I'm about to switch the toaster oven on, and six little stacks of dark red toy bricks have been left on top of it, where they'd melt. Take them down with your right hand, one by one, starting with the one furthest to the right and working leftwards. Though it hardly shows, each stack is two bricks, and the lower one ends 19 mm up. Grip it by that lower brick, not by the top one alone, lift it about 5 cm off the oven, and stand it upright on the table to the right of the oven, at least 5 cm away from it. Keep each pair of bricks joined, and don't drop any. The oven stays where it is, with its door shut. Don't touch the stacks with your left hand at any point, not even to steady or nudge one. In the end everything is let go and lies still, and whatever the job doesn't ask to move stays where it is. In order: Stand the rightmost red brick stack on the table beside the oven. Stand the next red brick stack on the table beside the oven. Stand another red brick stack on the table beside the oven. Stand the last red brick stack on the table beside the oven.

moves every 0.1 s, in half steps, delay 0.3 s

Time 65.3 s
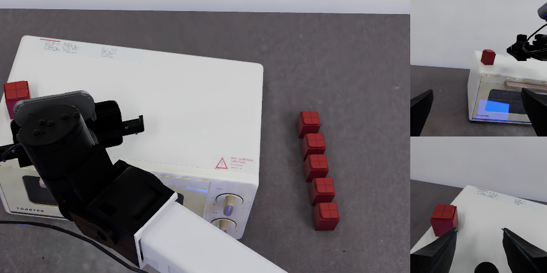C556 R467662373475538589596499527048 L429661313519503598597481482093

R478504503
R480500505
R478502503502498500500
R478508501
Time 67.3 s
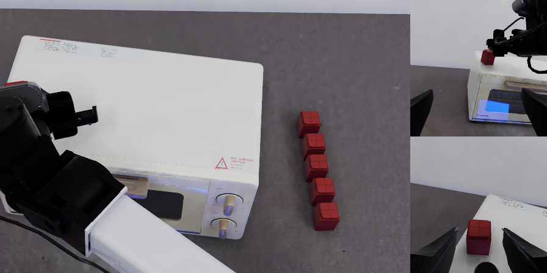C556 R455662375473536589596499529048 L429661313519503598597481482093

R493536520
R495536520
R497532518
R495522516
R495522516
R495524514
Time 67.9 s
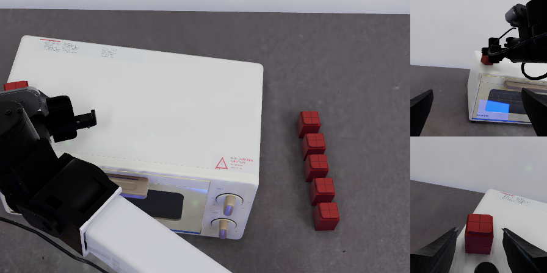C556 R454668378475536590596498528048 L429661313519503598597481482093

R495518512
R495514512
R497510510
R497510512
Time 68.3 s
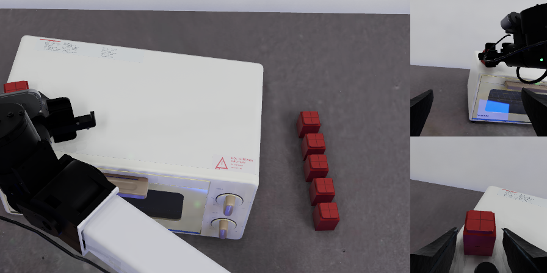C556 R453672380475536590596498528048 L429661313519503598597481482093

R497512512
R497510508
R500502504
hold
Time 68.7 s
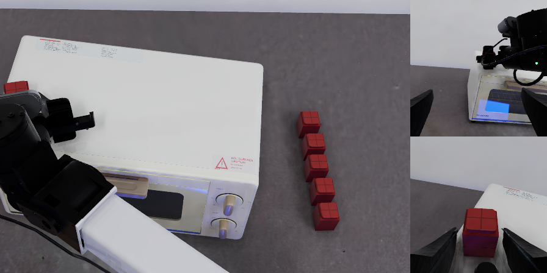C556 R453675381475536590596498528048 L429661313519503598597481482093

hold
hold
hold
R500498502500500500460
